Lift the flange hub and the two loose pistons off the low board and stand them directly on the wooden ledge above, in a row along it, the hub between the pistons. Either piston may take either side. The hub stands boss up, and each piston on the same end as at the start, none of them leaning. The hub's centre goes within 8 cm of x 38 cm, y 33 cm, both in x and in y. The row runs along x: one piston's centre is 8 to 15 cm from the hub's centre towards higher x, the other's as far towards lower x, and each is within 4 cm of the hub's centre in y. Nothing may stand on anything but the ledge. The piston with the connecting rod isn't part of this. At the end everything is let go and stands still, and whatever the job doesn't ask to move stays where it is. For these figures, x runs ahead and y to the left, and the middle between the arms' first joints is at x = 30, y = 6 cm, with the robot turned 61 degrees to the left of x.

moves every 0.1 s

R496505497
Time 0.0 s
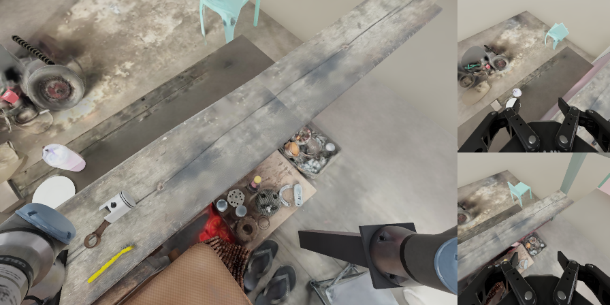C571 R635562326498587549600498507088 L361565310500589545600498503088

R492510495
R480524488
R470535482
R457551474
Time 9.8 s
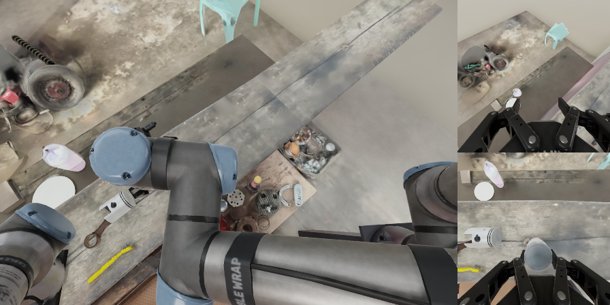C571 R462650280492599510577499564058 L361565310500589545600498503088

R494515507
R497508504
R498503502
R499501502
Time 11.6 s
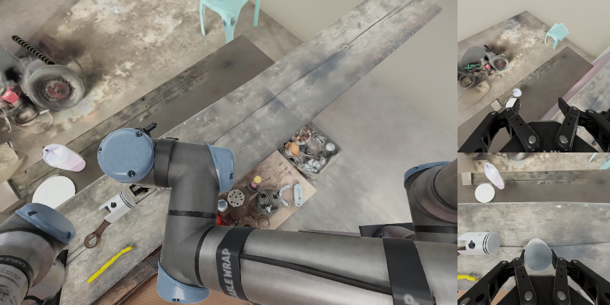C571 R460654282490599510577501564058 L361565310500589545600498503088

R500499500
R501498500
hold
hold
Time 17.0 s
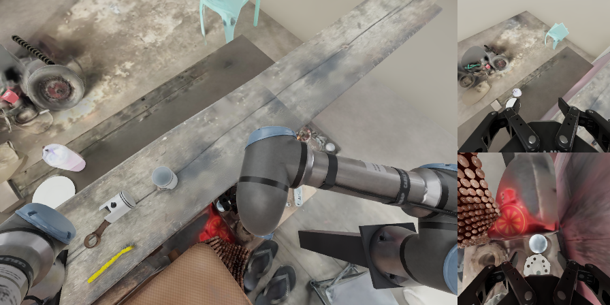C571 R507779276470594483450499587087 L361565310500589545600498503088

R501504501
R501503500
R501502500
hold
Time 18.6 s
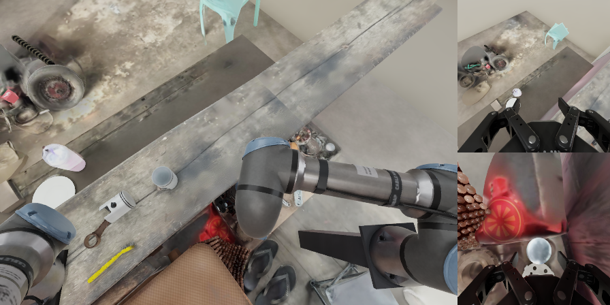C571 R503791275471594483451500587087 L361565310500589545600498503088

R494518497500500500460
R496510498500500500460
R498504499500500500460
R499502499
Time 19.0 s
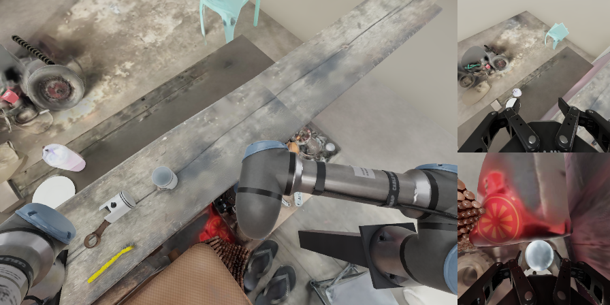C571 R502795274471594483451500587065 L361565310500589545600498503088

R499501499500500500460
R500501500500500500460
R500501500500500500460
R500493500500500500460
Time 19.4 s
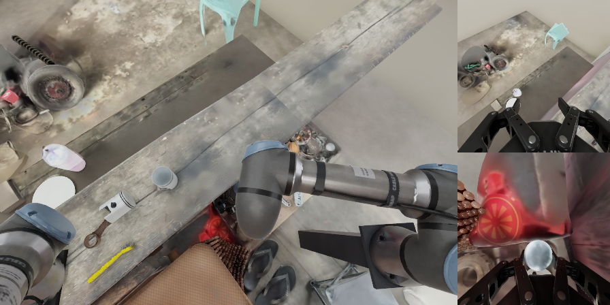C571 R502795274471594483451500587058 L361565310500589545600498503088

R500486499
R503466498
R504446497
R515426492
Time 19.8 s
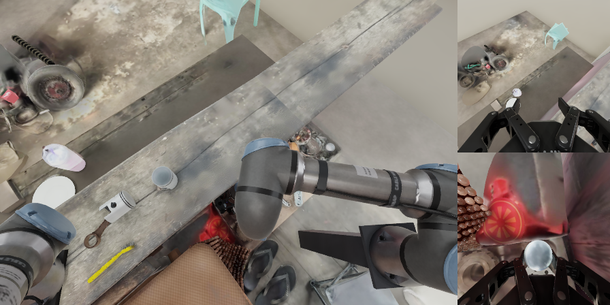C571 R503789273471594483451501587058 L361565310500589545600498503088

R527412486
R542406479
R554405473
R560402471500502500490
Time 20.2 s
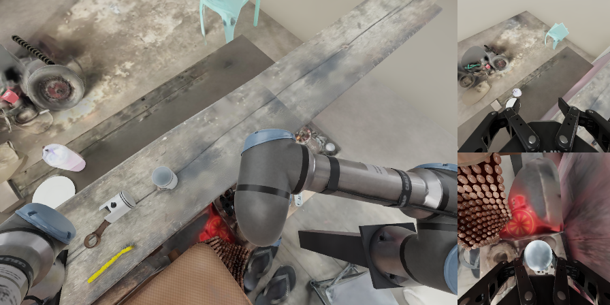C571 R512768269471594483451501587058 L361565310500589545600498503088

R562401471500504500490
R556395476501509501490
R549391481501513501490
R539386488501519501490
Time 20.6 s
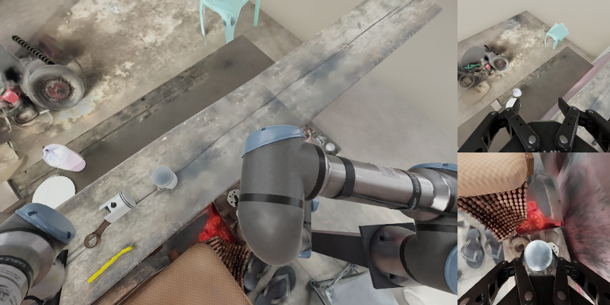C571 R525747263471594485455501589058 L361565310500589545600498503088

R530383494501523501490
R521380499502528501490
R515379504502531501490
R511378506502534501490
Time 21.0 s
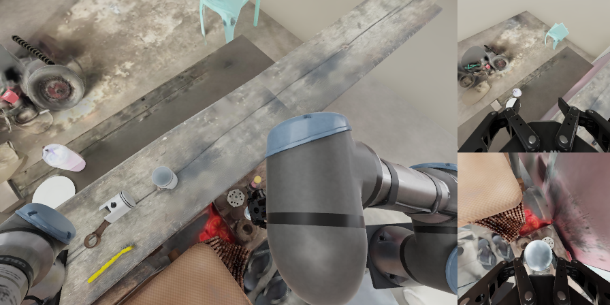C571 R532715262468594493477499597058 L361565310500589545600498503088

R509378508502536501490
R509379509502537501490
R509379510502538501490
R507380513502537501490
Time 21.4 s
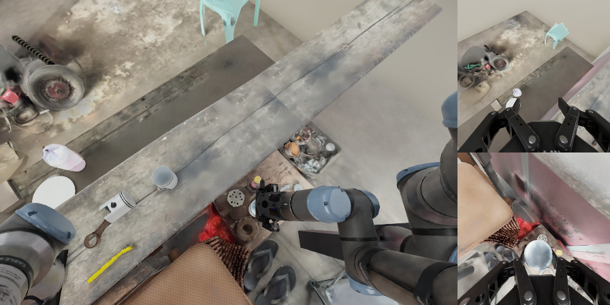C571 R533685264467594505508497600058 L361565310500589545600498503088

R506380516502536501490
R499386528502533501490
R492391539502531501490
R479408556502527501490
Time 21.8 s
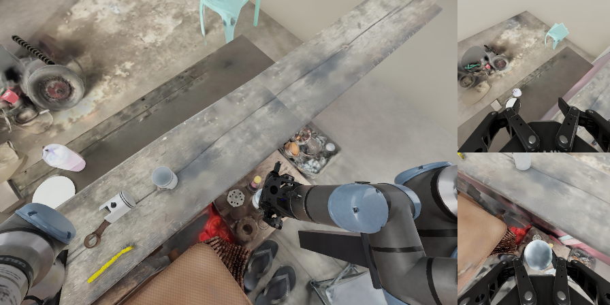C571 R533662269470594515533496594058 L361565310500589545600498503088

R469423571502524501490
R458446584501518501490
R450465594501513501490
R448484594500508500490
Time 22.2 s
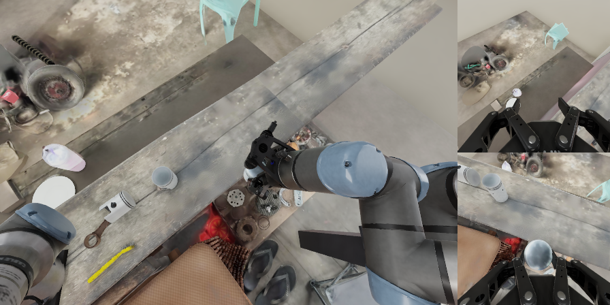C571 R523644288473594522551495586058 L361565310500589545600498503088

R449497592500505500490
R457513577
R465525562
R476529542
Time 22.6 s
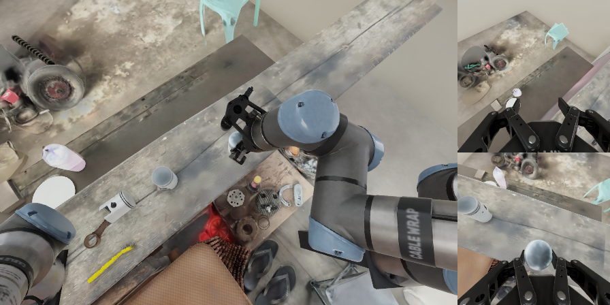C571 R512646307474594522553495584058 L361565310500589545600498503088

R485530527
R491524515
R495519508
R497512504
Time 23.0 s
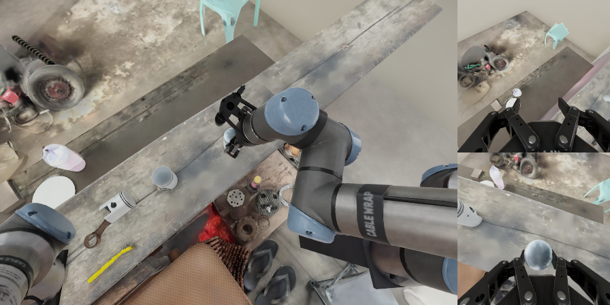C571 R509653312474594522554495584058 L361565310500589545600498503088

R498506502
R499503502
hold
hold
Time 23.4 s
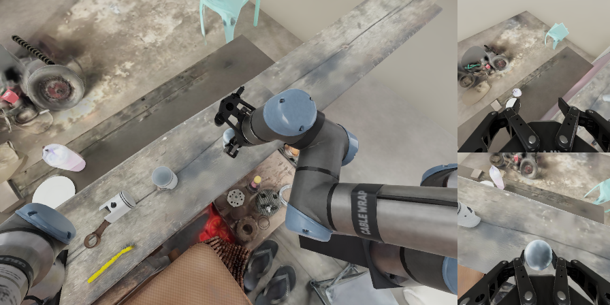C571 R509654313473594522554495584058 L361565310500589545600498503088

hold
hold
R500500500500500500522
R500500500500500500522
